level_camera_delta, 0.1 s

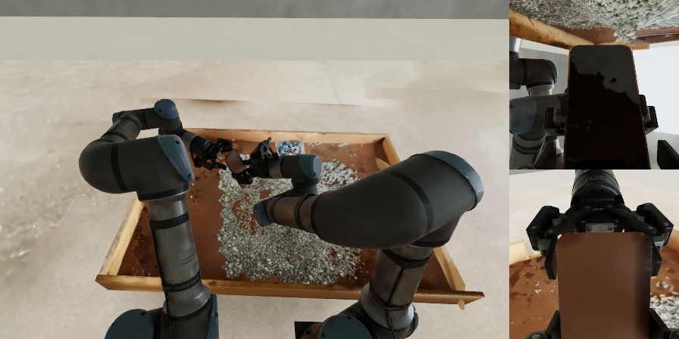R -53 682 620, -76 50 41, 47 0 88, 74. L -74 649 632, 89 7 -45, 45 0 89, 88. Camera 901, 1 74 67, 100 -1 0

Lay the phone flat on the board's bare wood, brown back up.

R505497497500500500460 L478498511500500500500
